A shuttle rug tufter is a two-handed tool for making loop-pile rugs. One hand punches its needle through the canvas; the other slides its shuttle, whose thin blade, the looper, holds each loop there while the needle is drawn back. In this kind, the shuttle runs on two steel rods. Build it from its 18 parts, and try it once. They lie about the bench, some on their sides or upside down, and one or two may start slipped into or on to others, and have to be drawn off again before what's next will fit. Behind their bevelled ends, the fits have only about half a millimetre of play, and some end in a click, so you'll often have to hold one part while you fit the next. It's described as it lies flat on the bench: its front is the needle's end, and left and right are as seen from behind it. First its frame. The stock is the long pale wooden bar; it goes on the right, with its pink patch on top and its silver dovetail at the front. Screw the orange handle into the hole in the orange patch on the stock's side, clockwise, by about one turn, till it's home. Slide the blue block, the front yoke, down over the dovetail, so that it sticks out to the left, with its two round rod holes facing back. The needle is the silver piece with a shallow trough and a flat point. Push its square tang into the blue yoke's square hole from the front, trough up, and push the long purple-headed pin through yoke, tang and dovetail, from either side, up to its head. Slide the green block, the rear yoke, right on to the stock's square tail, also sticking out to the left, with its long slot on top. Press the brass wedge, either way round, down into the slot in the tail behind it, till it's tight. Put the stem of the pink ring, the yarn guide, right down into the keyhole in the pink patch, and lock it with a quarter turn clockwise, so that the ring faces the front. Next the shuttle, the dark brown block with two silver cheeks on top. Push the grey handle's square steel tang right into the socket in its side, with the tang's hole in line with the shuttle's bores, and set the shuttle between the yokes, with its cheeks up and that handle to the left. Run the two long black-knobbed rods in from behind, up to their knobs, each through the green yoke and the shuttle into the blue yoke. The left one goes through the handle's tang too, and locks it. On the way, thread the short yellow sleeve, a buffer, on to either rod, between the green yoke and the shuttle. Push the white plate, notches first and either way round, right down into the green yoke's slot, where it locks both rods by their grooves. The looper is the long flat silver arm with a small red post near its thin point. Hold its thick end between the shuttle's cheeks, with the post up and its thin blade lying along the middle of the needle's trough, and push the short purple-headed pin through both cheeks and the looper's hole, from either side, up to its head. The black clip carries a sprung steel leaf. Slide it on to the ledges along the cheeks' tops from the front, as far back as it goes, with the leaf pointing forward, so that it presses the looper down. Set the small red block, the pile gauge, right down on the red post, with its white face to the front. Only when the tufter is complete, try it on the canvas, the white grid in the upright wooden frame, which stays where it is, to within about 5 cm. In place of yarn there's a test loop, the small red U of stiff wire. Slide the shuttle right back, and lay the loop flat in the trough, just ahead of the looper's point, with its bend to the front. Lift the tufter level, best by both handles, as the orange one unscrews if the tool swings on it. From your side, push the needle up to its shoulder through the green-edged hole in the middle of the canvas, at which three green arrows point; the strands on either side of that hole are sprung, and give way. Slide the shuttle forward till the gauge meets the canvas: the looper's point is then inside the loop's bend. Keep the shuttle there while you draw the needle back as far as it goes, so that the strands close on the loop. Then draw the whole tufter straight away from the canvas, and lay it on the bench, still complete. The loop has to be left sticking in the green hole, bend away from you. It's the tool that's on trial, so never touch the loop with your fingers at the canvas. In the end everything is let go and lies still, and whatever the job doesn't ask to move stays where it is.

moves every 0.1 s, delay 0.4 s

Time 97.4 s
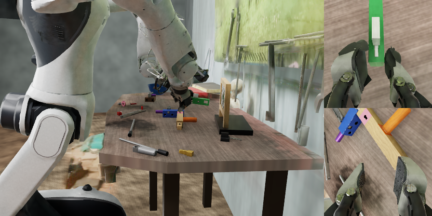C513 R521563512507569572556557440038e488469413 L538572582580559488480507402019e477458607

R511471493494527527500 L489472443507515505490
R511472492494527527500 L489472442506515505490e496469472
R510474492494526525500 L489473443506514505490e494471473
R509475493495525523500 L489473443506514505490
R509478494496521520500 L489473442506515504490
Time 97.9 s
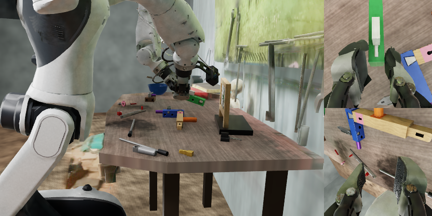C513 R521552506498580560485559420038e486464410 L530563557567571479456515412019e480442593

R509481495496518517500 L489473443505514504490
R508485497496513512500e504480510 L490474446505513504490
R506487498498509508500e504476512 L492475450505512504490
R506492497498504503500 L495479459503510502490
R506495499 L497483467502508501490
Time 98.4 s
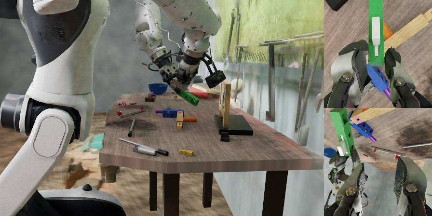C513 R522543501484582554431530434038e486461411 L522553531551582474434518427019e477429578

R504495501 L500489482501504500490
R503495501e500491504 L503492490
R503496501e500491504 L503495496
R503496501 L503496496
R502497501 L503496496
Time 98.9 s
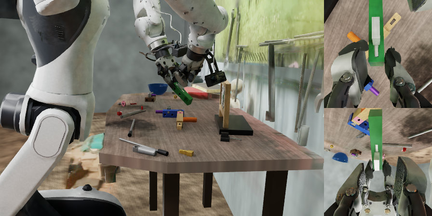C513 R523541500480582554421520441038e487455414 L516546513540588473422518440019e473422566

R501497501 L502497497
R501498500 L501498498
hold
hold
hold
